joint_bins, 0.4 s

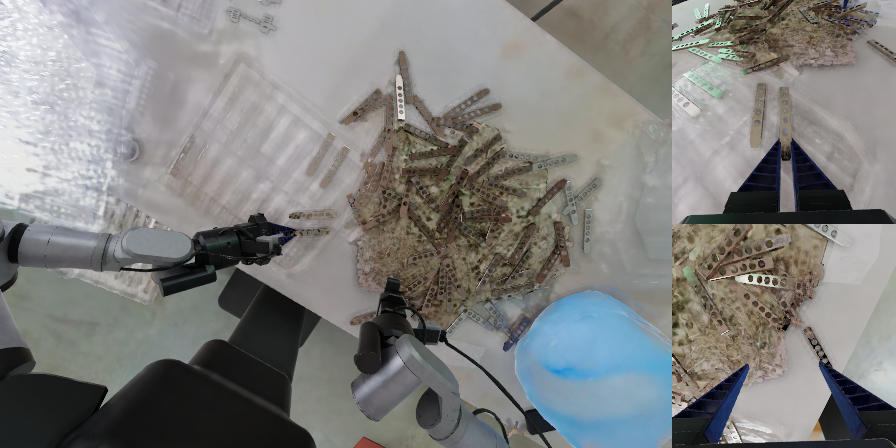R joints -55 -61 62 -131 -62 96 59, 250 -205 85, 5 -20 -98, -93 -37 2, 103. L joints -19 66 -69 -124 -10 24 40, 258 80 16, 45 -62 -64, -82 -58 -1, 15. Camera 449 70 756, -15 -10 -98, 54 -84 0

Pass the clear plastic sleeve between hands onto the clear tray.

121 110 153 110 141 133 149 255 129 127 129 128 130 129 130 84
